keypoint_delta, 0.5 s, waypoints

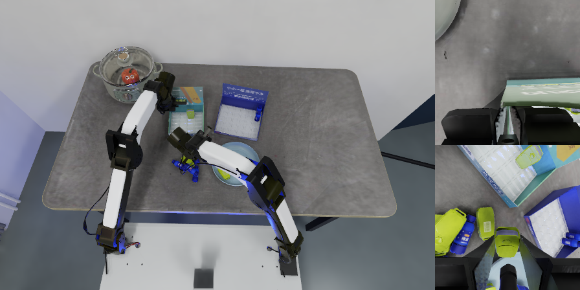R -48 893 485, 12 79 60, 60 -54 59, 31. L -195 923 670, 0 94 34, 100 -1 2, 2. Camera 981, 2 88 47, 100 -2 0

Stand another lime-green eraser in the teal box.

R441527509455393598471442543 L500500500496500500505500500
